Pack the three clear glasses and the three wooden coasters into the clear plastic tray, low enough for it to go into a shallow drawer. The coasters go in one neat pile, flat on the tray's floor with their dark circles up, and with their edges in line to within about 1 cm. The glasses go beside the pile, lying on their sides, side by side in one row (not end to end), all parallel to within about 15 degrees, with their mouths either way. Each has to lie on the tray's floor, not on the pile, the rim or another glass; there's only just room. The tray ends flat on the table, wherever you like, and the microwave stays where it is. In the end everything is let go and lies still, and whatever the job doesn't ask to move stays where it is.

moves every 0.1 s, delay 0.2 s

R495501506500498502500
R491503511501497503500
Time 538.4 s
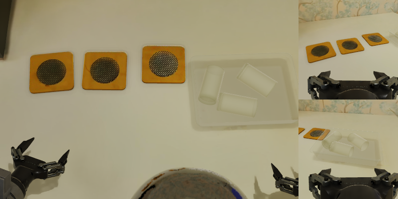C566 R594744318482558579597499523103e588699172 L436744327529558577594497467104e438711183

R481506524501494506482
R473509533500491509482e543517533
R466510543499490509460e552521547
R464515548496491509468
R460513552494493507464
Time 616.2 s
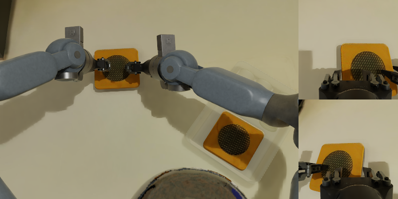C566 R489769399458579545591536522051e594688316 L464769397519591537598481497052e397654313

R520471469500505500500 L545473477500508498500e501497500
R521475468500505500500e529502480 L546478476500508498500
R524483467500505500500e528507477 L549486474500509498500
R525490467500506500500 L550491474500509498500
R526495465500507500500 L551495472500510499500
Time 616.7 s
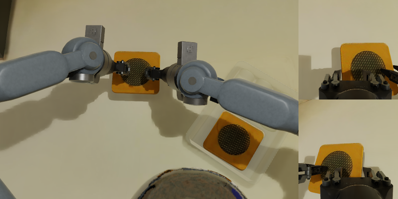C566 R507758387468580550594532509051e610685308 L482758387523591534597481485052e399651314

R526495466500507500500 L551496472500510499500
R527496466499506499500 L552496471499510498500e515511512
R527496466499506499500e522506472 L551497470499509498500e516514512
R527496466500506500500e521507470 L552497469499509498500
R527496467500507500500 L552497469500510498500
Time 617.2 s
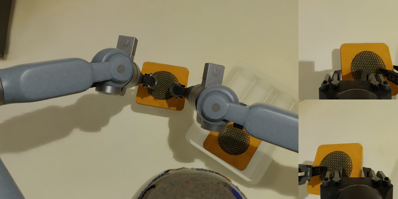C566 R528758372481582554596527493051e623685295 L503758376527591531594482472052e407652320

R527495468500507499500 L551496470500510498500
R526495469500506500500 L550497469499510498500
R527496469499507500500 L551497469499510498500e526515513
R528496470499507499500e516496471 L551497468499510498500e527518512
R527497471500506499500e515496469 L551498467499510498500
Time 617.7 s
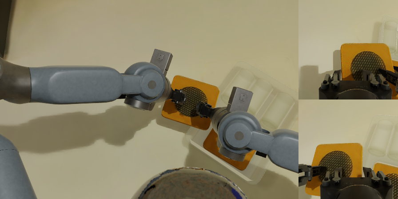C566 R548758357494584555594523475051e634683280 L525758364531591527589482459052e419656327

R527497472500507500500 L551498468499509498500
R527498472500507500500 L551500469499509498500
R527499474500507500500 L550501469499509498500e534518509
R522501476500506500500 L545502471499509498500e531521506
R518501480500505500500 L541503472498508498500
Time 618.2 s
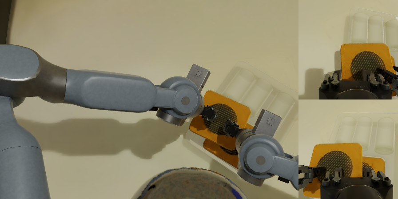C566 R569760342507585552590517459052e642678266 L546759352534591523583483446053e433661333

R509499487 L531501478498506498500
R502498493502500501500 L523499483499504498500
R495496499 L515498488499503498500
R491496501 L511497489498502498500e504507500
R490495503501498502500 L509497490e502507499
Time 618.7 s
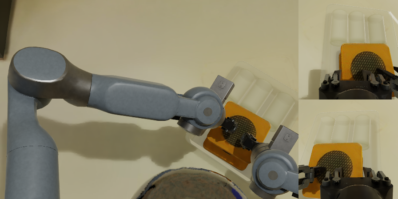C566 R578762334513585550587514452052e645674258 L557761346535591521579483441053e442666334

R489495503501498502500 L509497490
R490494505502498502500 L509496491
R490494506503498502500 L508496491
R489494505503498502500 L508496491
R489494505502498502500 L508497491
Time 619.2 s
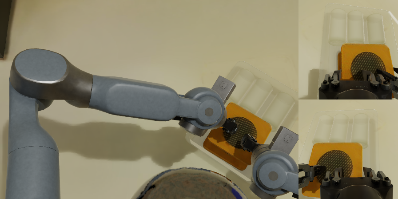C566 R578762334514586550587514452052e645674257 L557761346535591520579483441053e443667334

R489495504502498502500 L508497491
R489495505502498502500 L508497491
R489495505502497502500 L508497491
R489499504502498502500 L508501491
R489503505502498503500 L508505491
R488513504502498503500 L506515490
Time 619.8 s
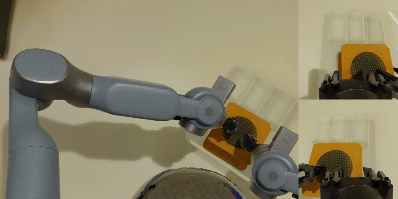C566 R578762334514585550587514452052e645675258 L557761347535591520579483441053e443668334

R488521505502498502500 L506523490499502498500
R488525504 L506527489498502499500
R489524504 L507526489498502499500e502526495
R490515504 L508516490498502498500e500523495
R489507504 L507509489498502498500
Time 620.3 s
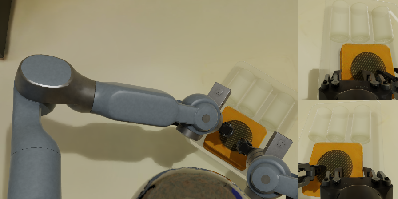C566 R577774334513585550587515452052e643678260 L556773347535591521579484440053e443673333

R489501507502499502500 L508501492499502498500
R489500505 L507501490498502498500
R497500502502498502500 L504501494498502498500
R503500499502498502500 L501501499498502498500
R505499497 L499499499
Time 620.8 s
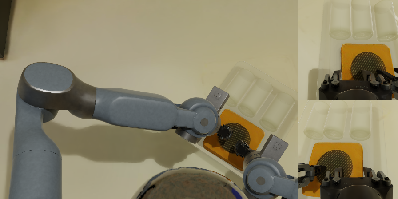C566 R577777334513585551587515452052e643680260 L556776347536591520578483440053e443678332

R503498496 L497498501
R502499497 L498498501
R501500498 L499499502
hold
hold
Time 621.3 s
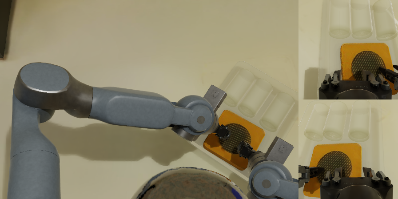C566 R578777334511585552587518453051e644678257 L555776346537591518577480439051e441677332

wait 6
R500494500 L500494500
R500488500 L500488500
R502476500 L498477498
R504468499 L496470496
R509459494 L491462492
R513454490 L485458488
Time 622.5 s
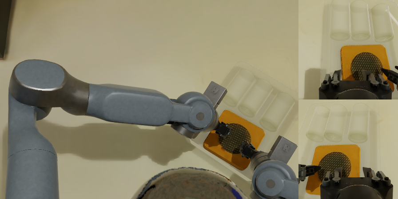C566 R579769332511585551587517454051e646672253 L554768346537591518577481439051e438673332

R515459488 L483462486
R515467488 L483469485
R511478491 L487481488
R508485495 L492488492
R503492498 L496495495
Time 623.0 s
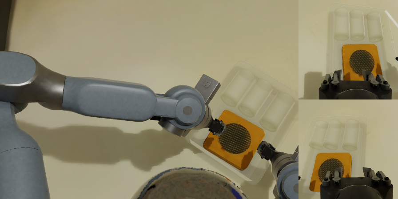C566 R587752326511585551587517453051e648658241 L546751341537591518577481439051e429665331

R501497501 L498498498
R499499502
R500499502
R500499502
R500499502
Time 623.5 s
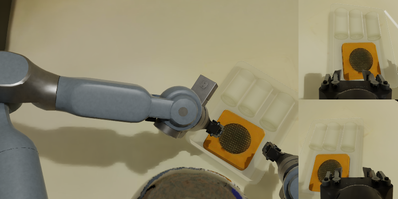C566 R588750325511585552587517454051e648655237 L545750340538591518577480439051e427664331

hold
hold
hold
hold
hold
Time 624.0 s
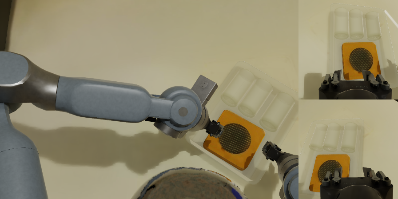C566 R588750325511585552587517454051e648655237 L545750340537591518577481439051e427664331

hold
hold
hold
hold
hold
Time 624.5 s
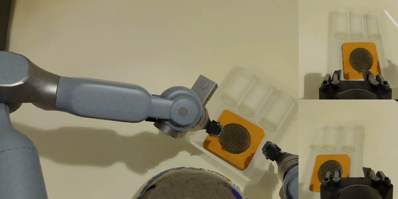C566 R588750325511585552587517454051e648655237 L545750340537591518577481439051e427664331

done
